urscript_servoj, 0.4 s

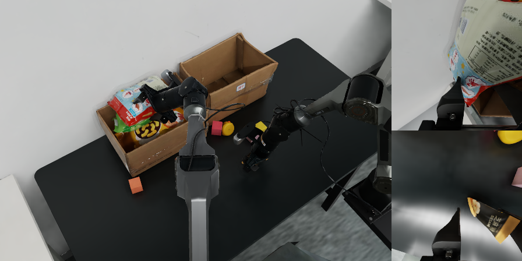R joints 33 114 -52 -1 19 18, 296 -102 30, 18 12 -98, 28 -96 -6, 75. L joints -28 140 -125 47 66 11, 557 146 191, 60 45 -67, -55 -38 -74, 68. Camera -139 392 1066, 50 -31 -81, -53 -85 0
servoj([0.5794, 1.9891, -0.9048, -0.0145, 0.3346, 0.3087]) # right
rq_move(63) # right
servoj([-0.4844, 2.4365, -2.1887, 0.8269, 1.1489, 0.1860]) # left
rq_move(82) # left

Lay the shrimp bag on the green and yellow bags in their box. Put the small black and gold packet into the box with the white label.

servoj([0.5748, 1.9902, -0.9089, 0.0051, 0.3393, 0.2812]) # right
rq_move(241) # right
servoj([-0.4842, 2.4325, -2.1751, 0.8319, 1.1336, 0.1667]) # left
rq_move(5) # left
